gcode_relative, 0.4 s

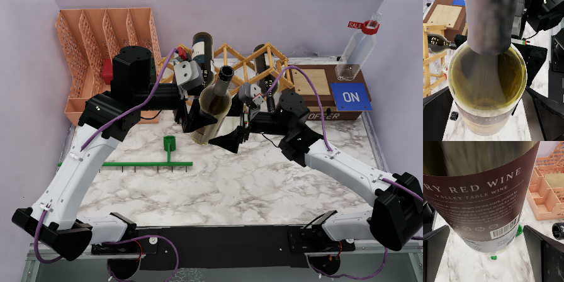R 241 29 288, 9 100 2, 100 -9 -2, 86. L 235 41 391, 21 -95 -25, -98 -21 -5, 76. Camera -170 42 941, 49 -1 -87, -1 -100 0

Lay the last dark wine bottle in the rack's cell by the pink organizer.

T1 G91 G1 X14.3 Y-69.4 Z30.3 A2.0 B-4.1 C-16.3 S86.4
T2 G91 G1 X-0.4 Y0.2 Z-0.1 A0.1 B0.1 C-0.4 S34.7
